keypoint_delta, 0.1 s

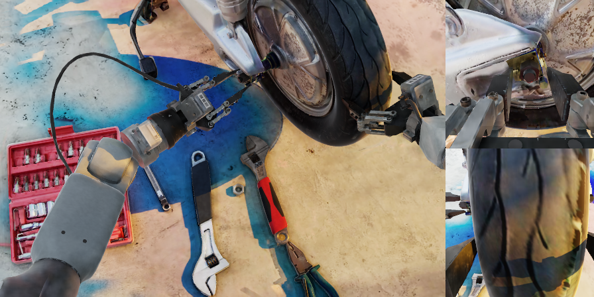R 242 870 489, -50 42 76, 83 0 55, 95. L 34 948 543, 78 7 62, 56 33 -76, 34. Camera 1191, 0 92 39, 100 0 0

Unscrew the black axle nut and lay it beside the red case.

R500500500511500507489500492 L500500500481489526519511475
